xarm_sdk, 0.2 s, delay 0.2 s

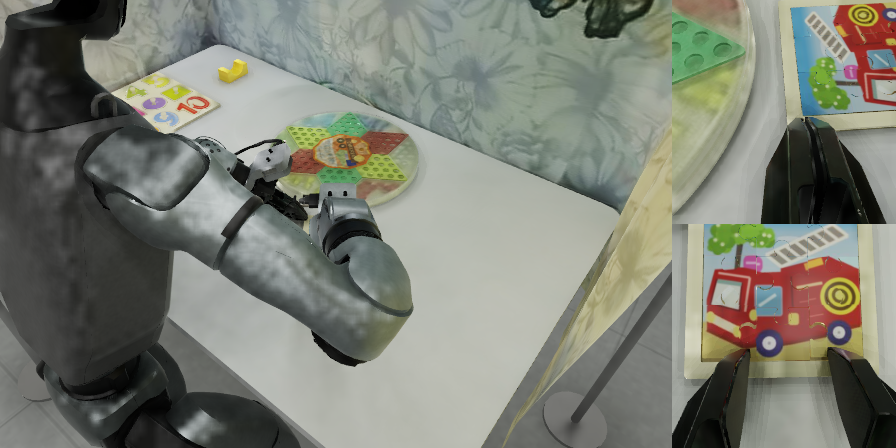R 241 -128 16, 45 34 -82, 61 -80 0, 40. L 274 -22 14, 45 -69 -57, -84 -55 0, 0. Camera -156 -451 579, 55 46 -70, 64 -77 0
right.set_servo_cartesian([240.5, -128.0, 15.7, 179.8, -34.5, 37.4])
right.set_gripper_position(421)
left.set_servo_cartesian([274.1, -21.7, 13.6, -179.5, -55.3, -57.1])
left.set_gripper_position(0)

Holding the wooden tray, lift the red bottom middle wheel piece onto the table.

right.set_servo_cartesian([232.7, -132.4, 10.1, 179.6, -34.0, 37.5])
right.set_gripper_position(412)
left.set_servo_cartesian([271.4, -18.4, 7.5, -181.4, -53.8, -55.3])
